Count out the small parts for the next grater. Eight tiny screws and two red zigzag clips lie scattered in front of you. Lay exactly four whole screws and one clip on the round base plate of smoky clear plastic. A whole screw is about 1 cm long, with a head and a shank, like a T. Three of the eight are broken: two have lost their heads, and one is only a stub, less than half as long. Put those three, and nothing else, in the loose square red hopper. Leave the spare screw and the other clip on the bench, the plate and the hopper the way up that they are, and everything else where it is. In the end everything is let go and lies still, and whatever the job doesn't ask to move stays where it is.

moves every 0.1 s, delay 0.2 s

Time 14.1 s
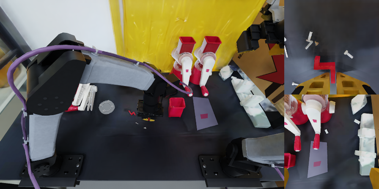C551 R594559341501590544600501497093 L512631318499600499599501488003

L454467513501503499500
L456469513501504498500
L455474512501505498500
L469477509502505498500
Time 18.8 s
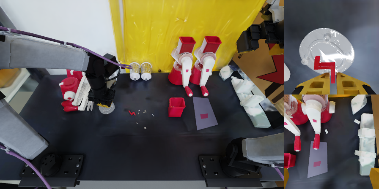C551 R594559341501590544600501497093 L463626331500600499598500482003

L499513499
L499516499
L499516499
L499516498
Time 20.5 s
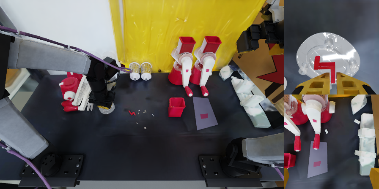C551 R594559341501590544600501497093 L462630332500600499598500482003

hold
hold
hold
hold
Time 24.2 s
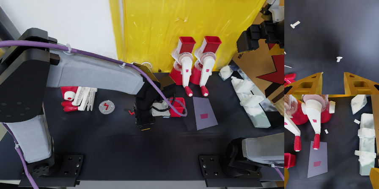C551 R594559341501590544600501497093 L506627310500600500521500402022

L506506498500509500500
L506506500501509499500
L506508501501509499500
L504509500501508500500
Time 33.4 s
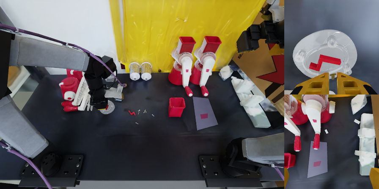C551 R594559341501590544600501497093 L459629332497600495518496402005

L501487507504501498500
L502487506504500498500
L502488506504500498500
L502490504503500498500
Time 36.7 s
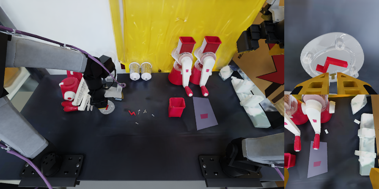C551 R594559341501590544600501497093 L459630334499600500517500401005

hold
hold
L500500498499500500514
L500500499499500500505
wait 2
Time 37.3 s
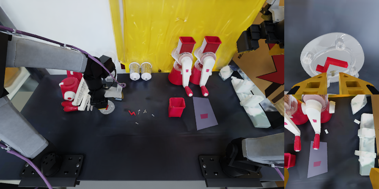C551 R594559341501590544600501497093 L459630334499600500517500402012

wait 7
L500496500
L500493500
L501488501
L502484503
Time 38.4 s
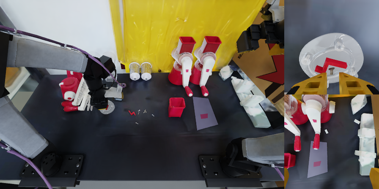C551 R594559341501590544600501497093 L459630333499600499517499402010

L509478502501502500500
L515474499501504500500
L526478490501510500508
L534484484501514500508
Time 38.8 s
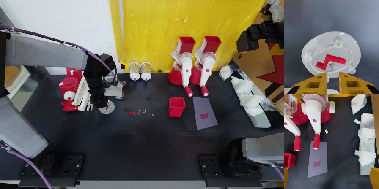C551 R594559341501590544600501497093 L460627334499600498516498401010

L530489482501513500505
L531492483501513499500
L533494485502514499500
L533496486502514499500
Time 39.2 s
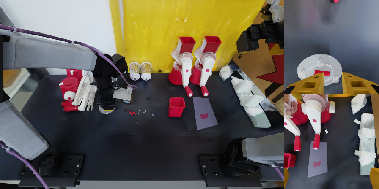C551 R594559341501590544600501497093 L470624329498600498501498400017

L537498484501515500500
L537499484501516500500
L535499486501515500500
L534499485501515499500
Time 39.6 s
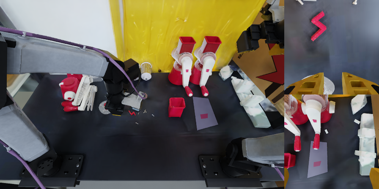C551 R594559341501590544600501497093 L481624323498600499485499401017

L531499487501514499500
L529500487501514500500
L523499491501512500500
L516503494501511500500
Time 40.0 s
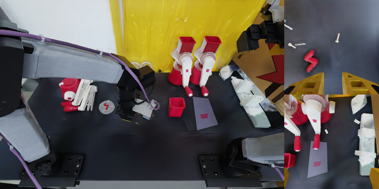C551 R594559341501590544600501497093 L491625318499600499472499404017

L511506496501510500500
L510508497501510500500
L511508498501510499500
L512507500502509498500
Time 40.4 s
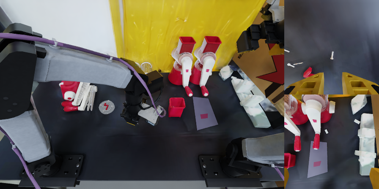C551 R594559341501590544600501497093 L497626314497600499463498407017

L511506502502508497500
L510507503502507496500
L509509504502507496500
L507509503502507497500
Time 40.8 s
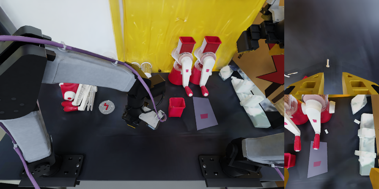C551 R594559341501590544600501497093 L497629313496600498458496409017

L505509502502506498500
L504507501501505498500
L504505501501504498500
L504505501501504498500
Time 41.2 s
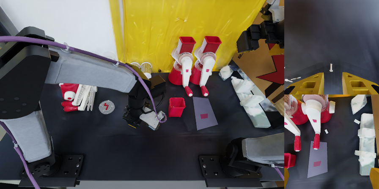C551 R594559341501590544600501497093 L498630313497600499455498411017

L503505501501504499500
L503504501501503499500
L502502500
hold
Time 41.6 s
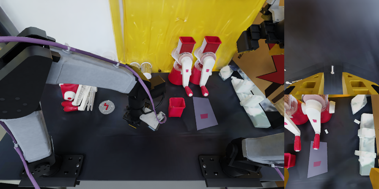C551 R594559341501590544600501497093 L499631314498600499453498412017

hold
hold
hold
L499501500
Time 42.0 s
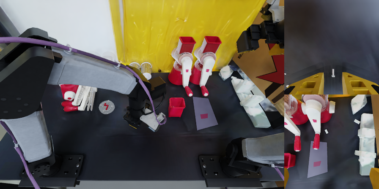C551 R594559341501590544600501497093 L499631313499600500451499413017

L498503500
L498506500
L499507500
L500505501
L500504501
L500503501
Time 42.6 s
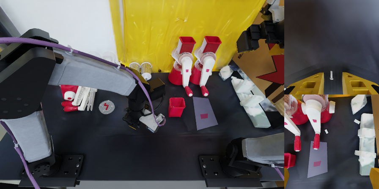C551 R594559341501590544600501497093 L499633313499600500451499413017

L500502501
L499502501
hold
hold
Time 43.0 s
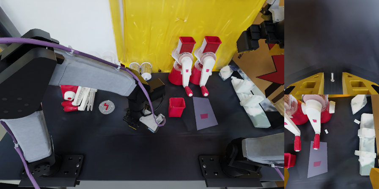C551 R594559341501590544600501497093 L499633313499600500451500413017

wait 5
L499501500500500500495
L499501500500500500495
L499501500500500501494
L499501500500500501495
L499501500500500501495
L499501500500500501495
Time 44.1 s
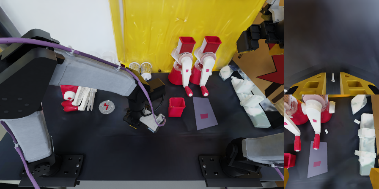C551 R594559341501590544600501497093 L499633313499600500451500413011

L499501500500500501495
hold
L499501499
L499501499
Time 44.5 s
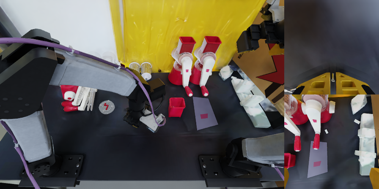C551 R594559341501590544600501497093 L499633314499600500451500413002

hold
L499501499500500500507
hold
hold
L499501499
L499501500
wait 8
L499498500
L500495500
L501490500
L501484501
L499474504500502501500
L496463508500504500500
L485463516500507500500
L472467522500509499500
L464468525501510499500
L461469525502512497500
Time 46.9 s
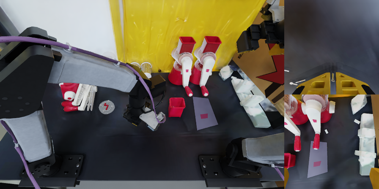C551 R594559341501590544600501497093 L498630315497600499448497415002

L460473522501514498500
L458478522501515498500
L470480515501512498500
L470480514502513498500
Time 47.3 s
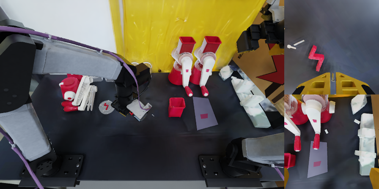C551 R594559341501590544600501497093 L486627324497600499441497419002

L471479515502513498500
L469480517502513497500
L473480515502510497500
L478483511502510498500
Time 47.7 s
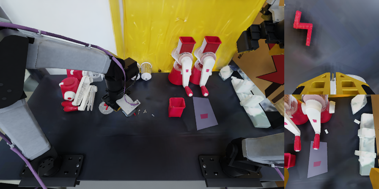C551 R594559341501590544600501497093 L478627329497600498434496425002

L483485508503509498500
L484486508503508498500
L485487508503506497500
L489485510504505497500
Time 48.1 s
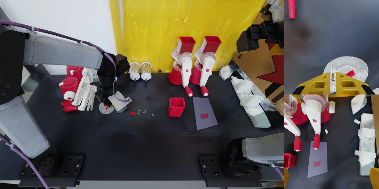C551 R594559341501590544600501497093 L470627333497600497428495431002

L494485508505504497500
L497486508505504496500
L497489508505503497500
L496490509505503497500
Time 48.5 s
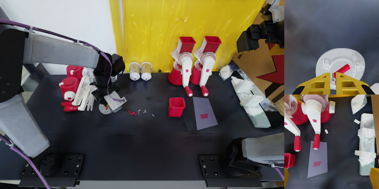C551 R594559341501590544600501497093 L466628334496600495425494434002

L496491509505502497500
L497491508505502497500
L498489507504501497500
L499488506504500497500
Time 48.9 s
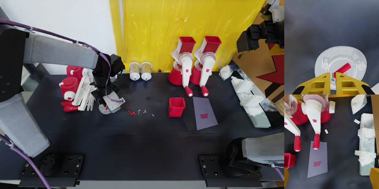C551 R594559341501590544600501497093 L465629335497600496424495436002

L499487506504500497500
L499487505504500498500
L499487505504500498500
L500487504504500498500
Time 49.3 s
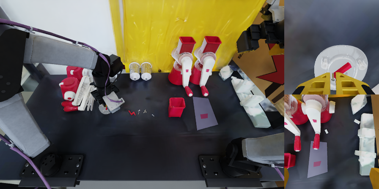C551 R594559341501590544600501497093 L465630335497600497423496436002

L500488504503500498500
L500492502
L500497501
hold
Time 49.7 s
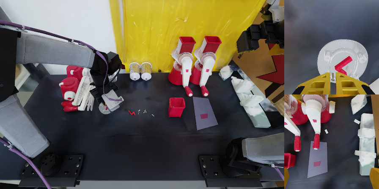C551 R594559341501590544600501497093 L465627336499600500423499436002

hold
L500501499
L500502499
L499505499
L499508498
L499508498
L499511498
L500512499
L500511500
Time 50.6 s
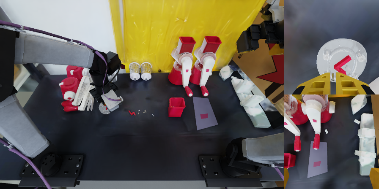C551 R594559341501590544600501497093 L465627336499600500423499436002

L501510501
L501509501
L500509500
L500509499
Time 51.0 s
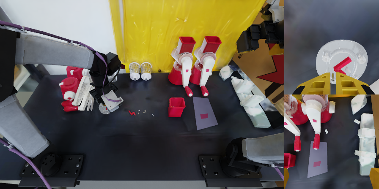C551 R594559341501590544600501497093 L465628336499600500423500436002

L500509499
L500508499
L500507500
L500506500
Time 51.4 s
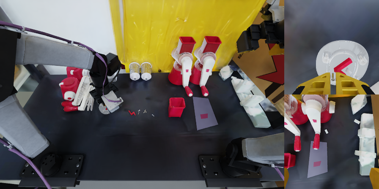C551 R594559341501590544600501497093 L465629336500600501423500436002

L500504499
L499502499
hold
hold
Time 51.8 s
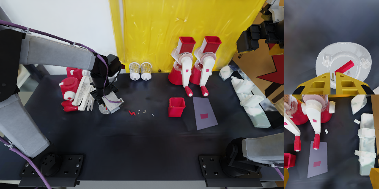C551 R594559341501590544600501497093 L465630336499600500423500436002

L500500499500500500514
L500500499500500500507
hold
hold
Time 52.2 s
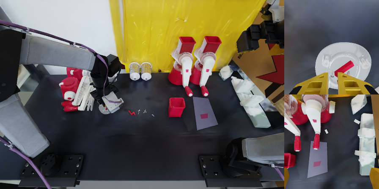C551 R594559341501590544600501497093 L465630336499600500423500436009

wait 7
L500496500
L501493501
L501489502
L502484502
L507478502500497500500
L512472502500494500500
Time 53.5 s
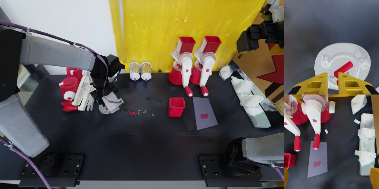C551 R594559341501590544600501497093 L465630336499600500423499436008

L516475499500486500500
L518480495499479500500
L519487491498474501510
L519490492498471501510
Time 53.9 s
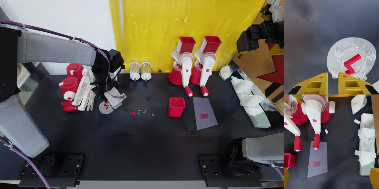C551 R594559341501590544600501497093 L468625338500600502427502432008

L520493493498469501506
L520496493497469501500
L520498493497468502500
L521497493497468501500
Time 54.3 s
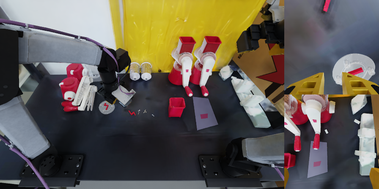C551 R594559341501590544600501497093 L474623337501600502445502417017

L521497493498468501500
L521497494498468501500
L521497494498468501500
L522497494498468501500
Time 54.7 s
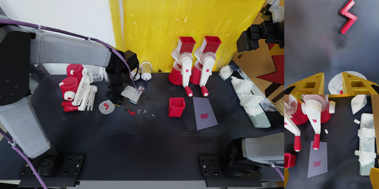C551 R594559341501590544600501497093 L481624335500600501470501405017

L521497494498469501500
L522497494498469501500
L522498494498468501500
L522498493499468501500
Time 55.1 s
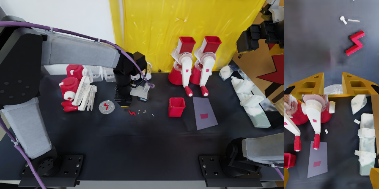C551 R594559341501590544600501497093 L487624334500600501496501400017

L522498493499468501500
L521498493499469501500
L521499495499468501500
L520500495498469501500
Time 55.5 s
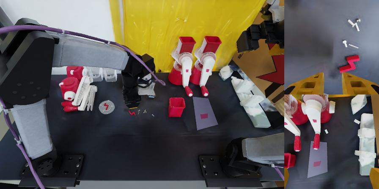C551 R594559341501590544600501497093 L494625333500600501524501403017

L515500496499476501500
L511502496499479501500
L509504496499480501500
L509505497499481501500
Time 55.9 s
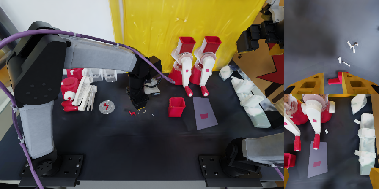C551 R594559341501590544600501497093 L499626332500600500547500412017

L509504498499485501500
L509503499500486500500
L508504500501486499500
L507505500501486499500
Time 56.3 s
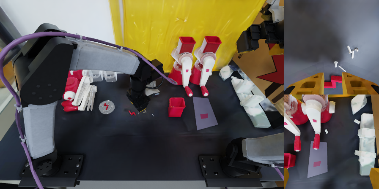C551 R594559341501590544600501497093 L500628331498600498560500420017

L507506501501488499500
L506506500501492499500
L505506499500495500500
L505505499500496500500
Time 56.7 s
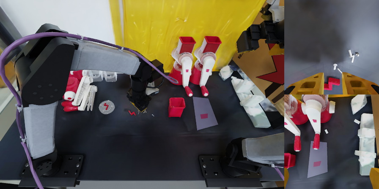C551 R594559341501590544600501497093 L500629331498600499568500427017

L505504499
L505504499
L505502500
L504500501
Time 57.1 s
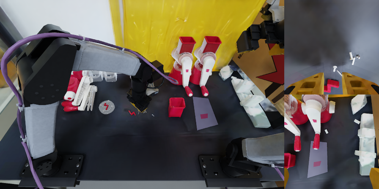C551 R594559341501590544600501497093 L501630331498600498570500429017

L503499501
L502498502
L502499502
L502498501
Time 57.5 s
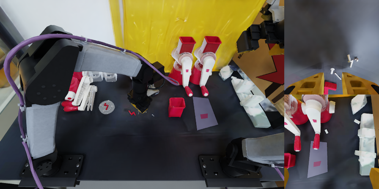C551 R594559341501590544600501497093 L501631330498600498571501430017

L502498501
L501498501
L501499501
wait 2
L501501501
L500503501
L500506501
L500509501
L499508500
L498509500
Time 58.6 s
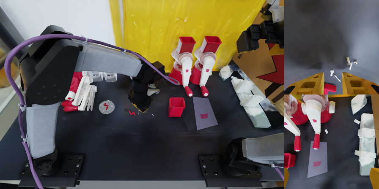C551 R594559341501590544600501497093 L502631331499600499571500430017

L497510499
L496509498
L495508498
L494507497
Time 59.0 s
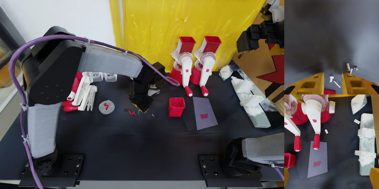C551 R594559341501590544600501497093 L503632332500600500571500430017

L493507496
L493507496
L493507496
L493506496
L495504497
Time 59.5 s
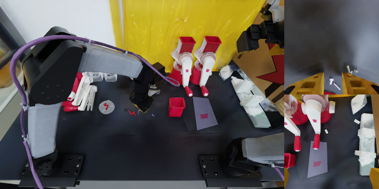C551 R594559341501590544600501497093 L503633332500600500571500430017

L496503498
L497502498
L497503498
L497502499
L496503498
L496502498
L497502498
L496503498
L496503499
L497503498
L497502498499501501495
L497502498499501501495
L497502498499500501494
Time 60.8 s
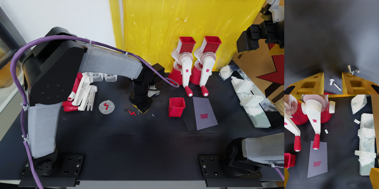C551 R594559341501590544600501497093 L502633331499600500571500430016

L497502498499500501495
L497502498499501501495
L497502498499500501495
L497502498499501501495
